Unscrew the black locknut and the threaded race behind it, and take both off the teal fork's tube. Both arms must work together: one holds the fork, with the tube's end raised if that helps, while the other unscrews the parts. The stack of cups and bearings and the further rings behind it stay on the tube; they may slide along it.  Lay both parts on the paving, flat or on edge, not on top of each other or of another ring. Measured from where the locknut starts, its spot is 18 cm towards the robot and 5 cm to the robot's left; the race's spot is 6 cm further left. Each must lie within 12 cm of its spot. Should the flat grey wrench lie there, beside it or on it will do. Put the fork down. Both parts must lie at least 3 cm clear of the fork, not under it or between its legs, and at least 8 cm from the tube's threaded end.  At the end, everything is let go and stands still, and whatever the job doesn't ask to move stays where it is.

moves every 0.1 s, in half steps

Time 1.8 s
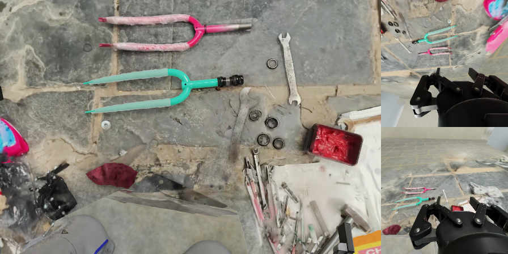C583 R555607227511555583599499487089e431573143 L405607274508588548401500515089e398562124

R503506500494502505467 L511512504498504501473
R504512499489504509467 L519524507497508505473
R510522497480510517470 L538546515495516509476
R516528494470514523480 L555562522495522512486
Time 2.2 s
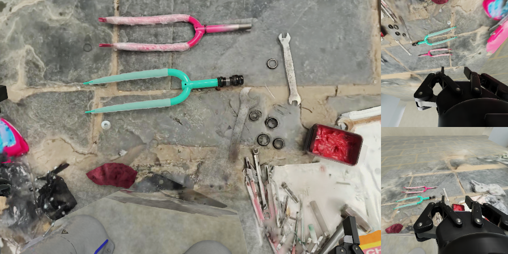C583 R555610227510559580599502485063e431571144 L407610275507589545402498518064e398560126

R516518494474514519489e517454551 L548552523495518509500
R519516492474514519500e517452558 L552556525495520509500
R519518489473516520500 L554558528496522511500
R518520487470516523500 L560564528495526512500
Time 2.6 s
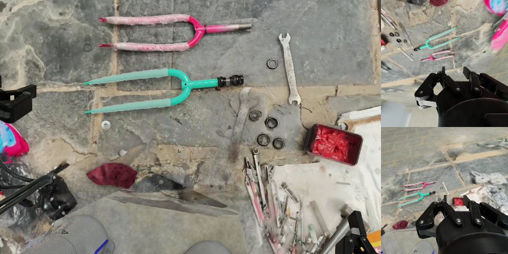C583 R557614227511569571597507478056e433566150 L414619277507591542404495527062e396555132

R515520490470516523500 L564572530493528514500
R513520494471516524500 L565576532492528515500
R512520495471516524500 L567578533492528515500
R509514495477512519500 L551558527495522512500
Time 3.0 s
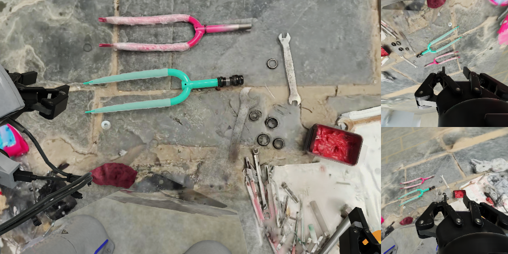C583 R558618226509579561594512470056e436561155 L423630280506593537409490539062e395548142

R507514499477512522500 L551558527496524511500
R505518503475512523500e535456554 L553558529496524511500
R505522506474512525500e541454559 L561562533493528511500
R507516505478510521500 L551550527495522509500
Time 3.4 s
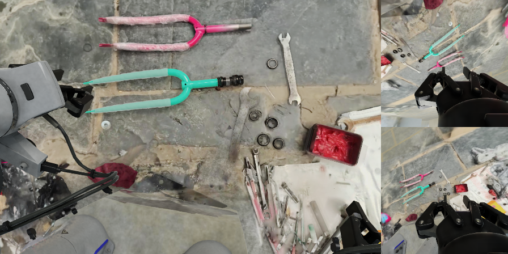C583 R559622227505585552592517463056e440556160 L430639283506594534414488549062e397542152

R503520513479508525500 L554552531493524511500
R498522520479508528500 L557554534493524511500
R493528529479506531500 L565562537493528511500
R496520524482504525500 L554550533494522508500
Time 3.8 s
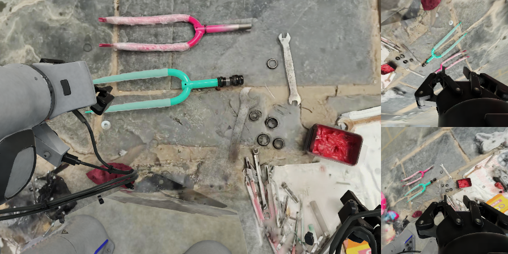C583 R558626230497590544588523459056e446550165 L437648285505595530420486558062e400538165

R493524532483500527500 L555554535494524508500
R486526540486498530500 L559556537494526508500
R481530552487496534500 L565564537492528509500
R486522543490498529500 L555552532495522507500
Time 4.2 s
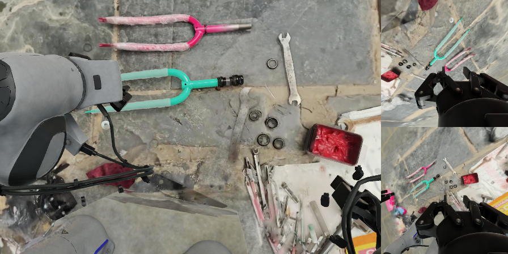C583 R555632236486591538586531458056e455545168 L444656288504597525427485567062e404535178

R484522552492494530500 L558556535494524508500
R477522560494492534500 L559560537494526508500
R471524571494490536500 L566566539494528508500
R476516562497492531500 L557552534494522505500
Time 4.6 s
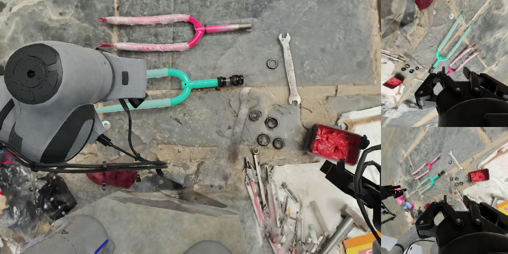C583 R552637242472590534583540460056e467539171 L451665291503598521436486575062e409535190

R475518567497492531500 L559556534494524505500
R474518571497492534500 L561560535494526505500
R469522578497490537500 L566566536492528506500
R474514566497492531500 L555554532494524505500
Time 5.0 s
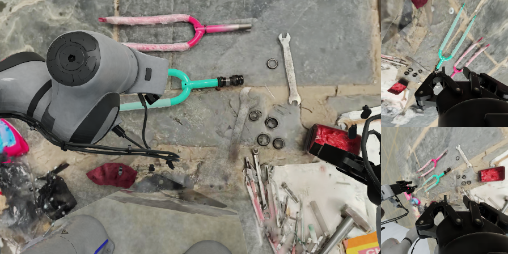C583 R548642250459586530579550463056e480536175 L458673293503599516445488582062e414537202

R475516567497492531500 L557560534494524505500
R474518571496492532500 L559562537495526504500
R469520578493490535500 L565570537494528505500
R474514566495492528500 L554556531495522504500
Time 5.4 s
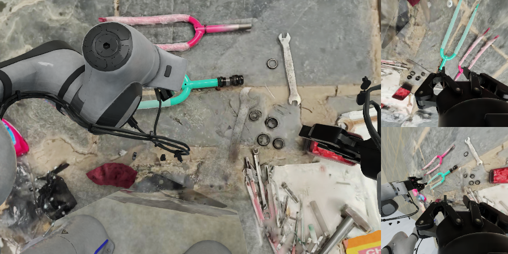C583 R544646258447581526573559465056e493535179 L465682296502599512454490588062e420542213

R477518566493490529500 L555562532495522504500
R477520566493490532500 L555566532495524504500
R472522570490486535500 L559574534495528504500
R481516558490488529500 L548560530497522503500
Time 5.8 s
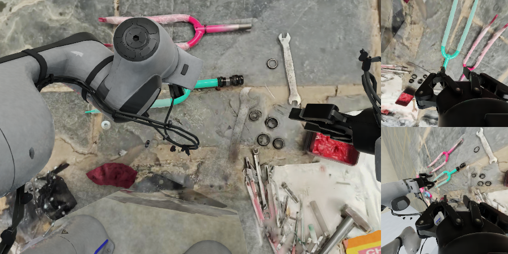C583 R539651267436574521567567467056e507537184 L471692299501600509464492593062e425547223

R482520559489488527500 L548568530496522501500
R482522562487486529500 L548572530496522501500
R477524566487484531500 L552580532494524502500
R482518557488486526500 L544564528497520503500
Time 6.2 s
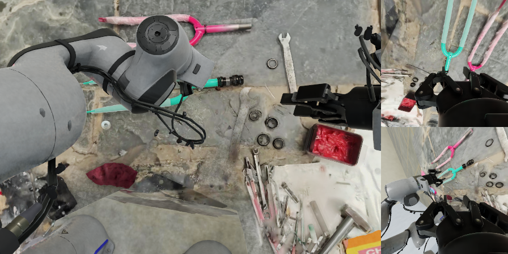C583 R536655275426566514560573468056e521542190 L477702301501600505473495596062e429555232

R483520558488486526500 L543572527497520503500
R482522559486486527500 L539576525496520501500
R480522566486484530500 L542584525496520501500
R485516554488486523500 L535568523497516500500
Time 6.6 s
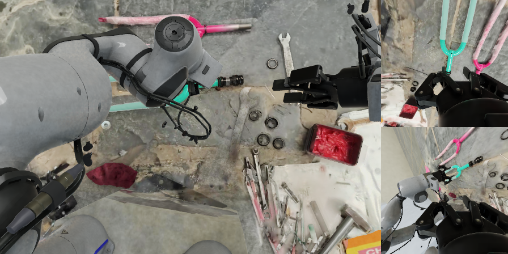C583 R532660282418557506553578467056e534550197 L481713302500600502480498598062e433563239

R488518551489486522500 L529570523498514501500
R493514545490488519500 L525566521500514500500
R493510542490488516500 L524562519500514500500
R495506538489490515500e531556550 L520556517500512500500
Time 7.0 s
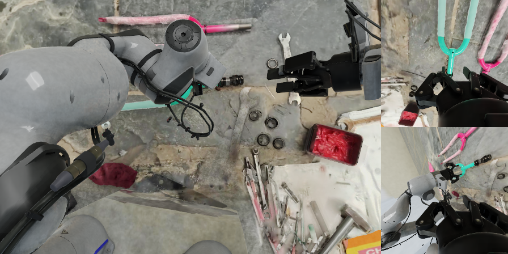C583 R529663288413550500547582467056e541558203 L483723303500600500485500599062e436571245

R496502529492490512500e519544544 L518542516500510500500
R499502524492492509500 L516534516503508500500
R501500520494492508500 L514526514503508500500
R503496516492494506500 L512522514503508500500
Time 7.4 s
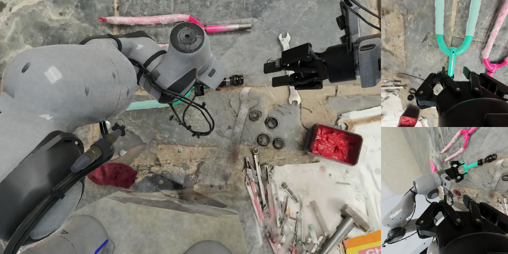C583 R527665292411546496544583467056e544563208 L484729304500600499487501599062e437575247

R503496513494494505500 L510520512503506500500
R505496512494494505500 L509520514503506500500
R503498510494494505500 L507520512503506500500
R503498510494494505500e494520531 L507520512503506500500
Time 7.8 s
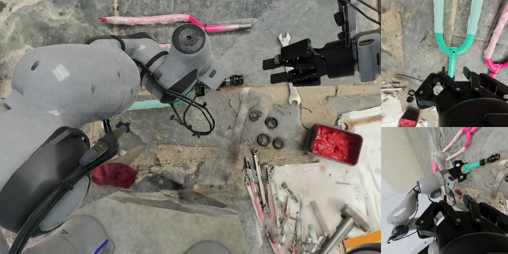C583 R527666293410543495543584466056e545566210 L485732304500600498488502599062e438578249

R505498506494494502500e492514528 L507514512503506500500
R505496506496496501500 L506506513503506500500
R504490507 L506502513504504499500
R502486506 L505498512506504501500
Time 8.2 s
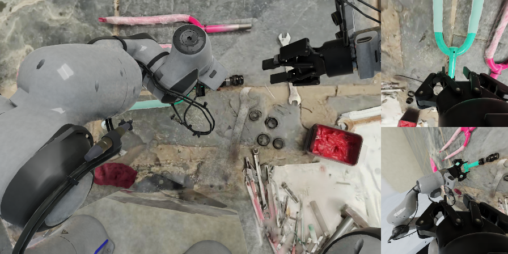C583 R527667294410544492544583466056e545567212 L485733304500600498488502599062e438579249

R504484505 L505498512504504502500
R504486505 L503498510
R504486505 L502498509
R504486505 L502498509
R503486503 L502498509
R503486503 L502498509
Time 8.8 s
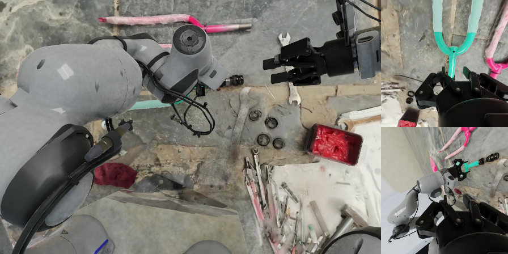C583 R527667294410544492543583465056e545567212 L485733304500600498489502599062e438579249

R501488504 L502498509
R501490504 L502498509
R501490504 L502498506
R501492504
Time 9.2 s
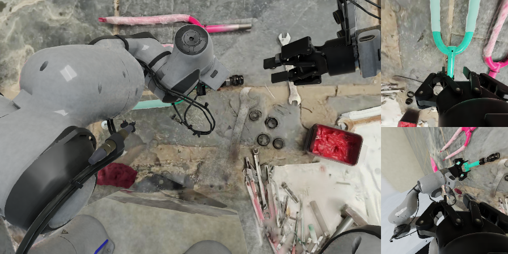C583 R527666294410543492543583466056e544568213 L486733305500600500490500600062e439579249

R500494503
R501496502
hold
hold
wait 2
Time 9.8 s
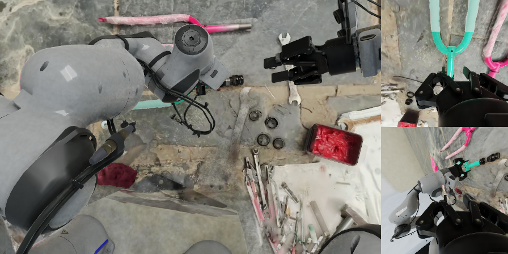C583 R527666294410543492543584466056e544568213 L485733305499600500490500600062e439580249

L497524497
L496542495
L496544495
L500548497
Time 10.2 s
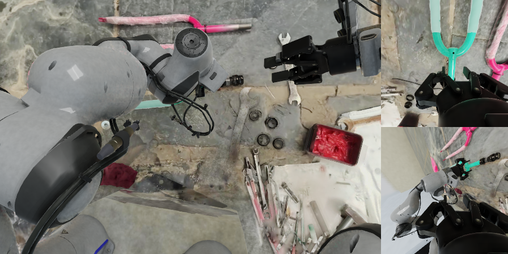C583 R528665294410543492543584466056e544568213 L484737304499600499491501600062e440582250

L502546499
L501540502
L503536503
L503528503
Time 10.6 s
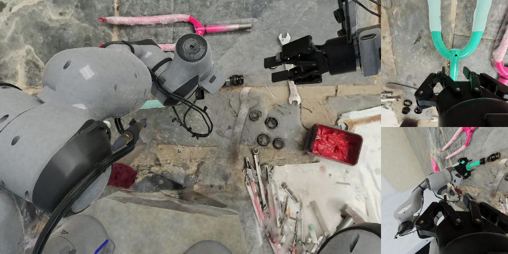C583 R528665294410543492543584465056e544568213 L484743304499600499491501600062e441587251

L503522503
L504520502
L504518502
L504520502
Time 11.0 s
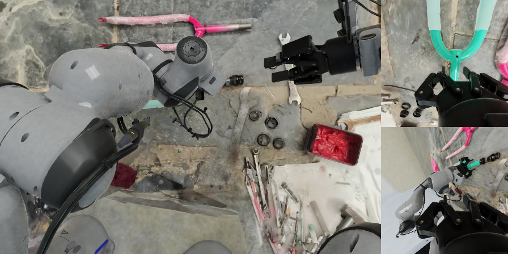C583 R528665294410543492543584465056e544568213 L484746303499600499491501600062e442589252

L504516502
L503512503
L503506503
L503502503
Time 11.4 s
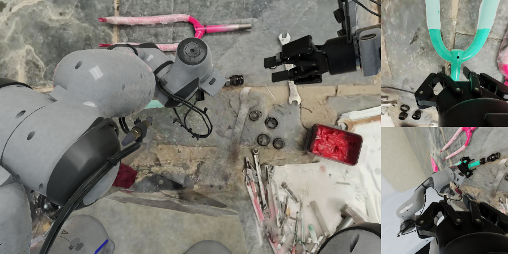C583 R528665294410543492543584465056e544568213 L484748303499600499491501600062e442591253

hold
hold
hold
hold
hold
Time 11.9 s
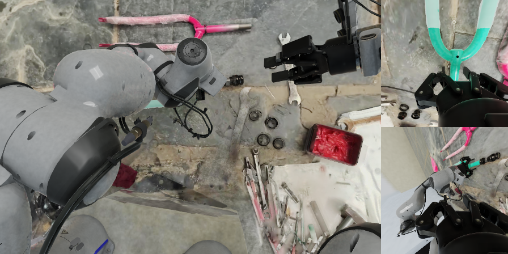C583 R528665294410543492543584465056e544568213 L484748304499600500490500600062e442591253

hold
hold
hold
L499500498500500500460
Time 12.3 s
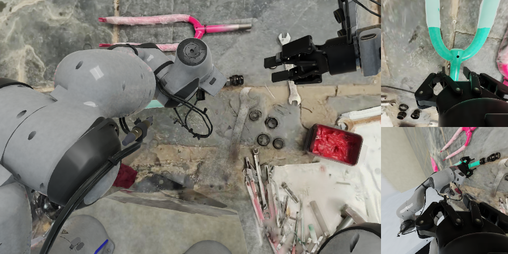C583 R528665294410543492543584465056e544568213 L484748304499600500490500599060e442591253

L499498498500500500460
L499498498500500500460
L499498498500500500460
L499498498500502500461
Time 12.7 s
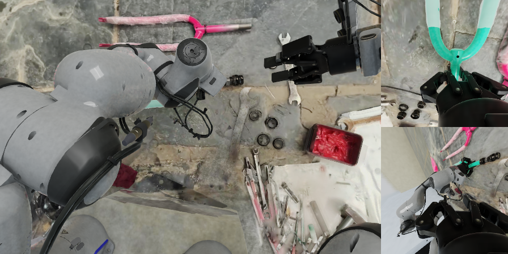C583 R528665294410543492543584465056e544568213 L484748304499600500490500599028e442591253

L499498498500502500471
L499498498500500500474
L499498498500500500474
L499498498500500500474
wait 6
L499486498499500496490
L499476498501500492490
L496448498501500486490
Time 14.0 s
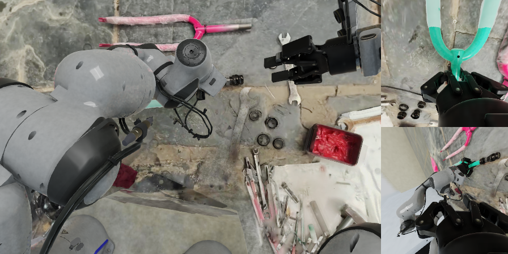C583 R528665294410543492543584465056e544568213 L484748304500600500490500599026e441590253

L493422498501502479490
L489392499501502473490
Re489498509 L483370498501502470490
Re488498510 L482370500501502473490
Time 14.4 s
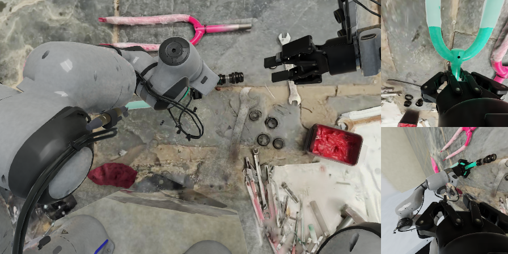C583 R527665294410542492542584465056e544568213 L484742304510599501489500599026e435586254

L475366495501504473490
L472366492501504473490
L475376492502504475490
R489502509 L469374494504504473490
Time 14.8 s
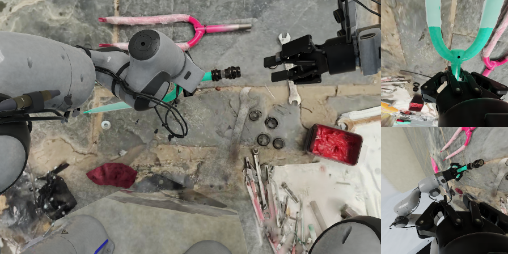C583 R527666295410542492542583464056e543568214 L481727304524597502489501599026e418576254

R480506519 L466374494504502473490
R474508522 L468382496505502475490
R461516535e477508529 L461380496505502475490
R452526545e475512536 L458380496505502475490
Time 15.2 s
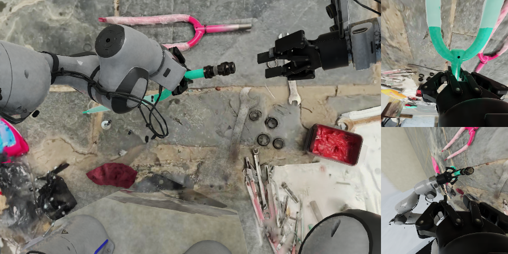C583 R524665297409541491542584465056e542568216 L478715303535594502490502599026e404570251

R452532548 L459388498506500476490
R447538546 L463402499505500481490
R452540540 L470420502506500485490
R460540533 L478434502504502489490
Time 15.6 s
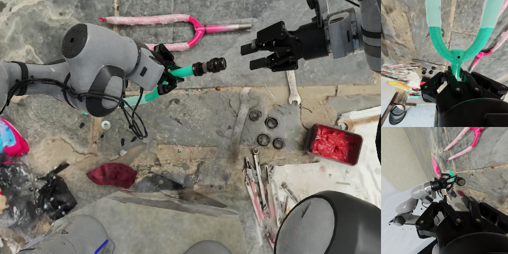C583 R515667302410542490542584466056e538569220 L473705302545589503490502599026e388566246

R468536527 L484442506504502492490
R475532520e487510519 L489450509503500495490
R479528515e486506517 L493456511
R481528511 L495462512
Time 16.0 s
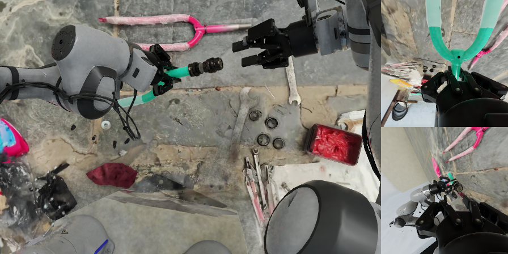C583 R510670305409541490542584465056e536570223 L471701301548588504490501600026e383566244

R481526508 L497464513
R481526505 L497466513
R483528504 L497466513
R483530501 L497466513
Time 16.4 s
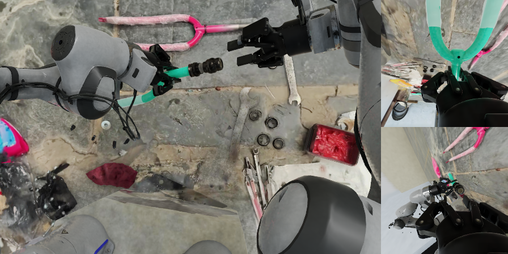C583 R508671306409541490542584465056e535570224 L471701301548588504490501600026e383566244

R487528500 L496466514
R490524501 L496464514
R493522501e491498505 L497468513
R496520501e491498505 L498472510
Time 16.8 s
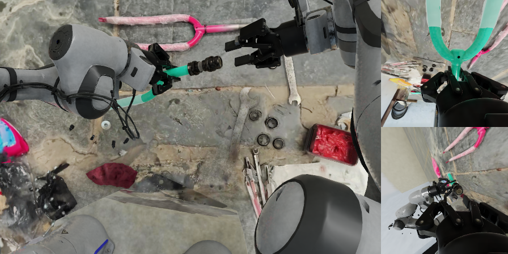C583 R506672306409541490542584465056e534570225 L471700301549587504490501599026e382565244

R497520500 L498474510
R496516498 L498474510
R499514498 L499474511
R499514498 L499474511
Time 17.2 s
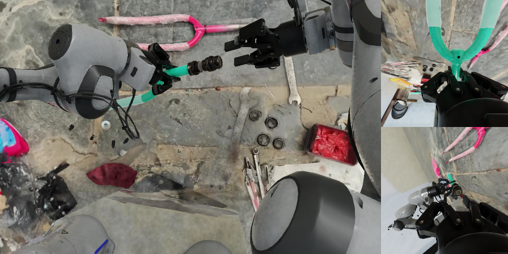C583 R506673306409541491542584465056e533570225 L471700301549587504489501599026e382565243

R499514498 L498476510
R499514498 L498478510
R499514498 L499480508
R499514498 L499482508
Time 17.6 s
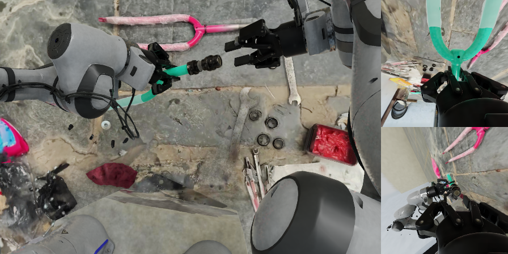C583 R506673306410542491542584465056e533570225 L471699301549587504489501599026e382565243

R497510497 L499482508
R497506497 L499482508
R497500500 L501482510
L501482510
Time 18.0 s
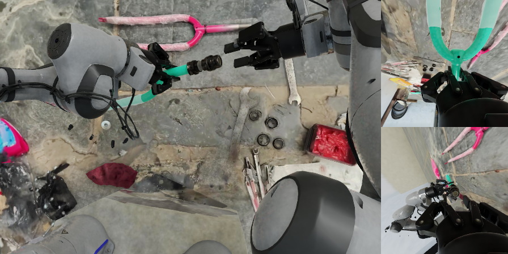C583 R506675306410542492542584465056e533570225 L471699301549587504489501599026e382564243

L501482510
L501482510
R487502500 L501482510
R480506501 L499484508
R472508500 L498488510
R473506499 L498494507
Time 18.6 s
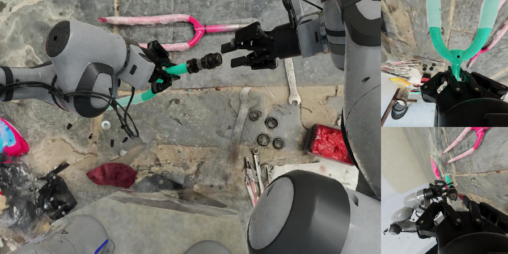C583 R504676306410543492543583465056e533570226 L471697302548587504489501599026e383563242

R477504498 L497498505
R480504498 L498498504
R482502497 L498500504
R480502498e486490502 L498500504
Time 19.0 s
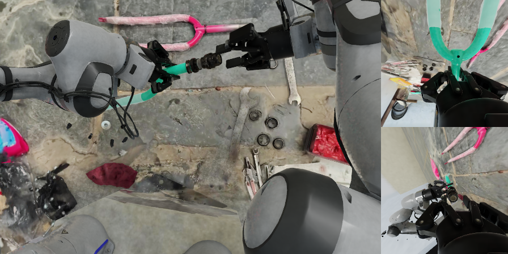C583 R501677306410543492543583465056e532570226 L471697302548588504490501599026e383563242

R479502497e484490503 L498500504
R485500497 L498500504
R492500496 L498500504
R497496497 L498500504
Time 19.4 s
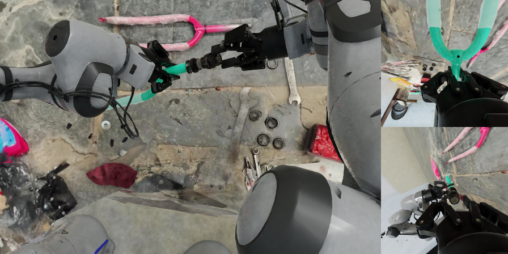C583 R498678306410542492542584465056e530570227 L471697302548588504490501599026e383563242

R502496496 L498500504
R502496496 L498500504
R502496496 L498500504
R500496497 L498500504
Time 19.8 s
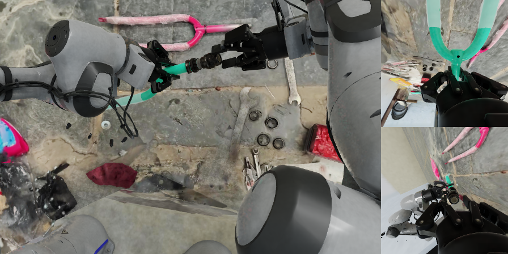C583 R499678306410542492542584465056e530570227 L470697302548588504490501599026e383563242

R500496497
R500496497
R500496497
R500498497
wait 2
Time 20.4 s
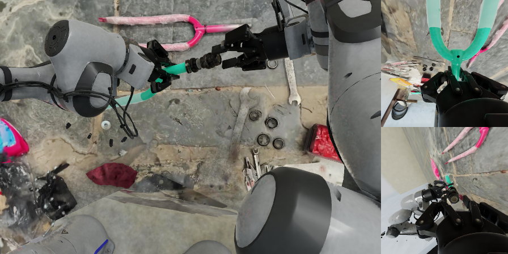C583 R499678306410543492543584465056e530569227 L470697302548588504490500599026e383563242

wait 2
R496498495
R494498492
R495498491
R496498495
hold
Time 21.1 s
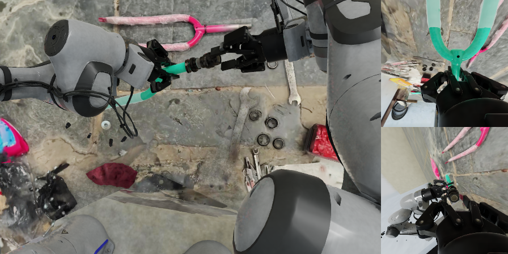C583 R498677305410543492543584465056e530568226 L470697302548588505490500599026e383563242

hold
hold
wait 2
R500500500500502500460
R500500500500502500460
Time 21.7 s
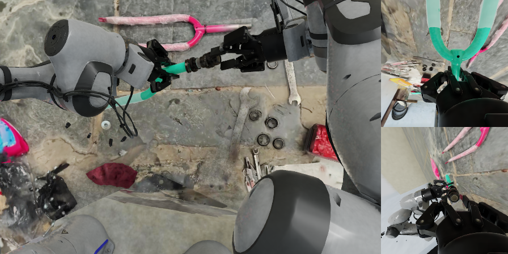C583 R498677305410543492543583465048e529568226 L470697302548588505490500600026e383563242

R500500500500500500460
R500498497500500500460
R502500499500500500466
R503500497500500500466
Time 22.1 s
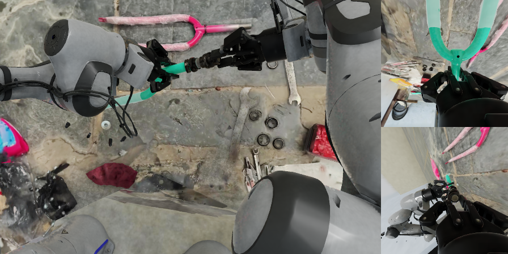C583 R498677305410543493542584465034e529568226 L470697303548588505490500600026e382563242

R503500497500500500467
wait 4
R504500499514492501490
R506498501528484503490
R506498501569466505490
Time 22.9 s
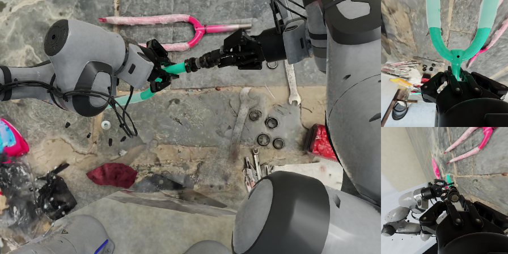C583 R498677305410543493543587475034e529568226 L470697303548588505490500600026e382563242

R506498501603450508490
R506498501628438510490
R506498498635434512490
R504498499601450509490
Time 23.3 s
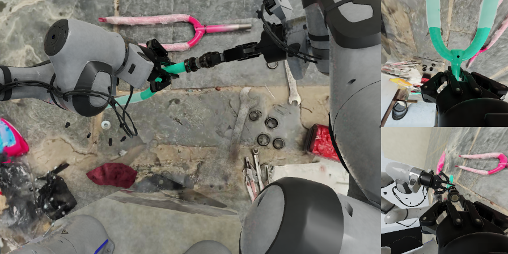C583 R498677305410544493538584539034e531568225 L470697303548588505490500600026e383563242

R504496499604446512490
R504496499614440512490
R503496500631432513490
R502496499638428515490
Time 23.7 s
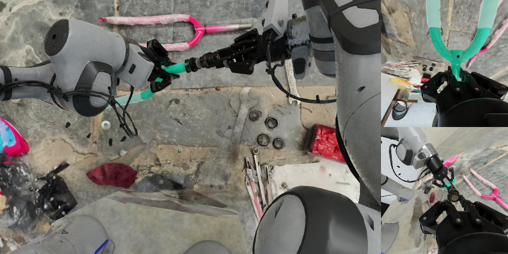C583 R499677305411545494517545588034e534568223 L470697303548588505491500600026e383563242

R499496498642426517490
R496498498643426519490
R496496498645424517490
R495498497645424517490
